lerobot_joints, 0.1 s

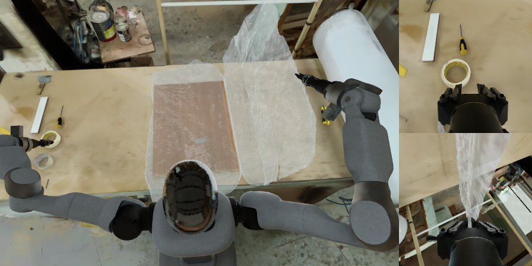R joints -44 -50 10 95 -25 41 15, 490 -452 516, 85 26 -45, -3 89 46, 9. L joints 108 19 -26 -44 -91 27 48, 481 781 83, 50 0 -86, 0 -100 0, 39. Camera -144 -11 1209, 49 -3 -87, -6 -100 0
{"right_j1.pos": -44.4, "right_j2.pos": -50.4, "right_j3.pos": 10.2, "right_j4.pos": 95.1, "right_j5.pos": -24.7, "right_j6.pos": 40.9, "right_j7.pos": 15.0, "right_grip.pos": 9, "left_j1.pos": 107.5, "left_j2.pos": 18.7, "left_j3.pos": -26.0, "left_j4.pos": -44.2, "left_j5.pos": -91.4, "left_j6.pos": 26.8, "left_j7.pos": 47.8, "left_grip.pos": 38}

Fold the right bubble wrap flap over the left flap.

{"right_j1.pos": -45.6, "right_j2.pos": -54.8, "right_j3.pos": 10.4, "right_j4.pos": 97.3, "right_j5.pos": -21.1, "right_j6.pos": 39.6, "right_j7.pos": 15.7, "right_grip.pos": 0, "left_j1.pos": 107.5, "left_j2.pos": 18.7, "left_j3.pos": -26.0, "left_j4.pos": -44.2, "left_j5.pos": -91.4, "left_j6.pos": 26.8, "left_j7.pos": 47.8, "left_grip.pos": 39}
